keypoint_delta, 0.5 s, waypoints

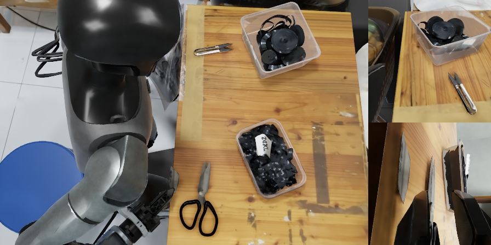R -32 814 78, 68 24 69, 34 -94 -1, 17. L -20 671 527, 96 24 -14, -14 -1 -99, 82. Camera 853, 0 96 29, 100 0 0

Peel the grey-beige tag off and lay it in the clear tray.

R485536514495482511489490510 L500500500
